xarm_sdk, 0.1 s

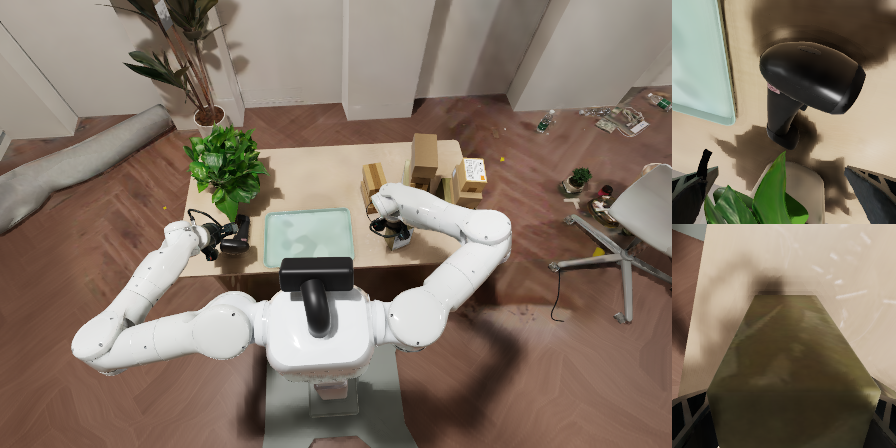R 430 -259 106, 11 -24 -96, 92 40 0, 58. L 403 362 153, 56 -15 -81, -15 95 -28, 82. Camera -199 -46 1256, 49 1 -87, 0 -100 -2
right.set_servo_cartesian([429.6, -259.5, 105.7, -179.9, 15.3, 113.7])
right.set_gripper_position(597)
left.set_servo_cartesian([402.8, 362.4, 152.9, -161.3, 30.8, -161.1])
left.set_gripper_position(850)

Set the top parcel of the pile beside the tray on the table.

right.set_servo_cartesian([429.7, -258.9, 105.0, -179.9, 15.2, 113.8])
right.set_gripper_position(176)
left.set_servo_cartesian([399.6, 347.4, 145.8, -172.7, 30.7, -176.0])
